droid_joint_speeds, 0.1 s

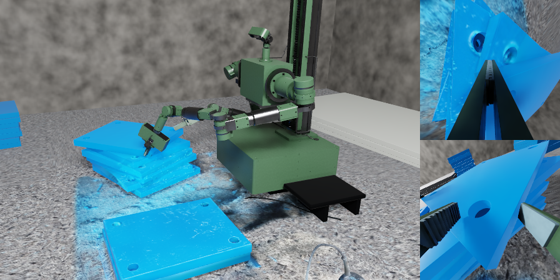R joints 70 -81 -74 -126 26 40 7, 397 -394 245, 93 1 -37, -11 -94 -31, 86. L joints 10 98 4 -56 -73 55 -117, 642 -69 233, 33 -36 -87, 66 -57 49, 0. Camera 938 1742 965, -32 -88 -34, -94 34 0

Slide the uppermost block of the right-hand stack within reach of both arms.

[-0.01, 0.00, 0.00, -0.01, 0.00, 0.00, 0.00, 0.00, 0.00, -0.02, 0.04, -0.16, 0.16, 0.02, -0.24, 1.00]
